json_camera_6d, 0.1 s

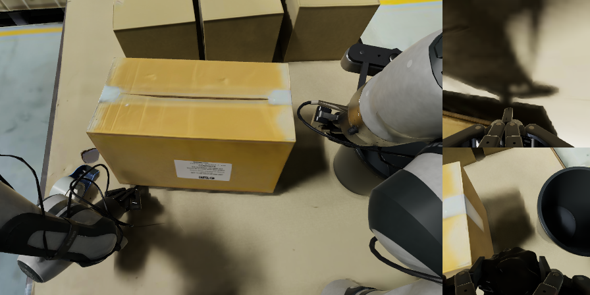R 237 -30 531, 16 8 98, 95 26 -17, 71. L -259 127 859, 38 -37 85, -92 -19 33, 0. Camera 864, 0 -41 -91
{"right": {"position": [0.237, -0.030, 0.531], "rotation": [0.274, -0.961, 0.032, 0.949, 0.264, -0.171], "gripper": 0.071}, "left": {"position": [-0.259, 0.127, 0.859], "rotation": [-0.038, 0.912, 0.409, -0.924, -0.188, 0.334], "gripper": 0.000}}

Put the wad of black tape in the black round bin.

{"right": {"position": [0.280, -0.036, 0.543], "rotation": [0.280, -0.959, 0.029, 0.947, 0.271, -0.173], "gripper": 0.032}, "left": {"position": [-0.260, 0.126, 0.868], "rotation": [-0.040, 0.920, 0.389, -0.925, -0.182, 0.334], "gripper": 0.000}}
